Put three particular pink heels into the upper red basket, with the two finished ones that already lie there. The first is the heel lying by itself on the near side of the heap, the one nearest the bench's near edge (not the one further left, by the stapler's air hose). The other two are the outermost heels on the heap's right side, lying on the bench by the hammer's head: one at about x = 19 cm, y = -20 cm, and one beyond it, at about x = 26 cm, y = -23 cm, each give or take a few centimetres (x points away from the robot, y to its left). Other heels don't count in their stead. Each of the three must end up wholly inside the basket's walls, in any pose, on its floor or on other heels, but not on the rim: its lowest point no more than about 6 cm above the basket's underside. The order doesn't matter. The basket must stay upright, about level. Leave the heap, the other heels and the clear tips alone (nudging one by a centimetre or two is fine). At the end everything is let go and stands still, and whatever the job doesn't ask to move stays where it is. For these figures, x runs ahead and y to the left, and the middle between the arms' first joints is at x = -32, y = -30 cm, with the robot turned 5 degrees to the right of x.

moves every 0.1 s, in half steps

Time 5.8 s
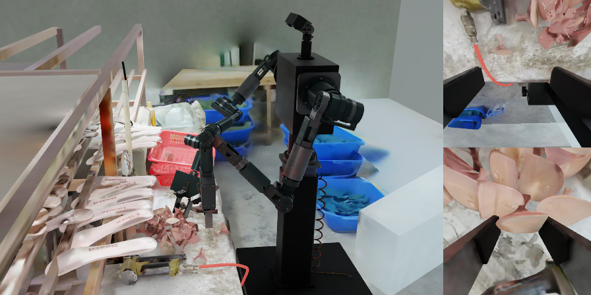C519 R458714652468587462423500564047e515641758 L488686590501600499491501600080e551669591

R500502502500500500495
R500500500500500500495
R502488502500500500506
R505478507
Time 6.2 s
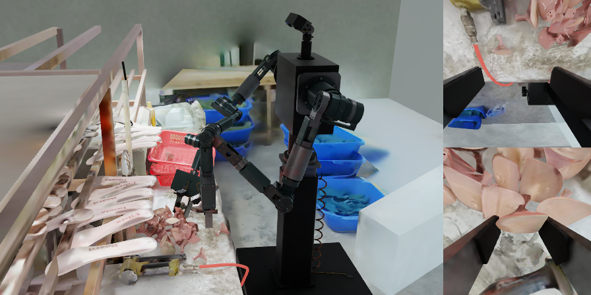C519 R459712652468587462423500564047e515641759 L488686590501600499491501600080e551669591

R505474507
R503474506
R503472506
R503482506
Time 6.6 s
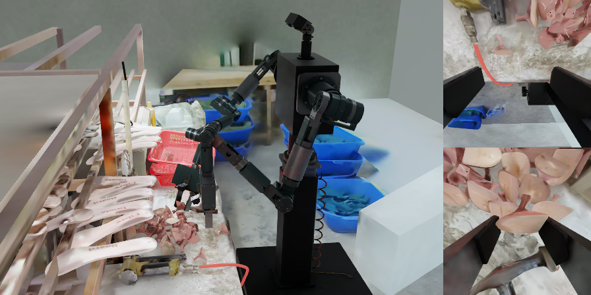C519 R460706653468587462423500564047e513641761 L488686590501600499491501600080e551669591

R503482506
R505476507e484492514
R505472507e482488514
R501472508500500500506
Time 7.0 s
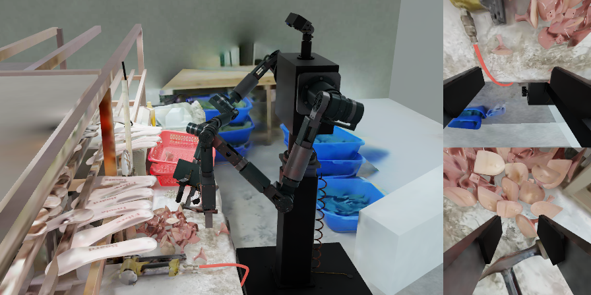C519 R461701654468587462423500564042e511640764 L488686590501600499491501600080e551669591

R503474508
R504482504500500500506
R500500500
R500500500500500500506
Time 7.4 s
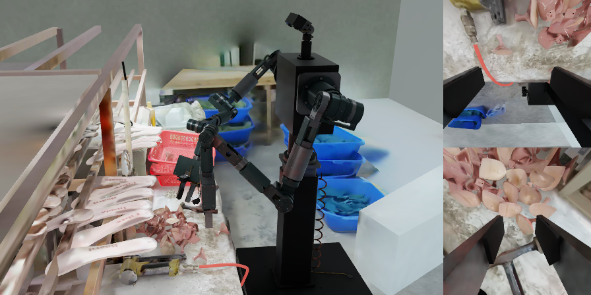C519 R461699655468587461423500564037e510640765 L488686590501600499491501600080e551669591

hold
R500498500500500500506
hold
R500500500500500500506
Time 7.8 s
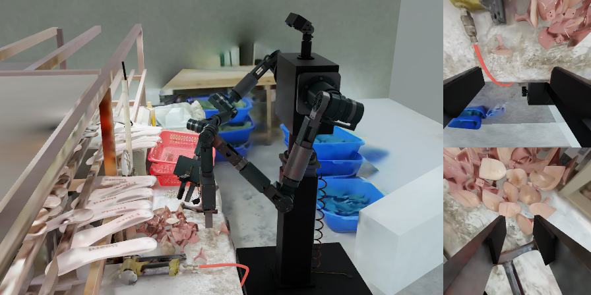C519 R461699655468587461423500564032e510640765 L488686590501600499491501600080e551669591

hold
R500500502500500500506
hold
R500500500500500500506
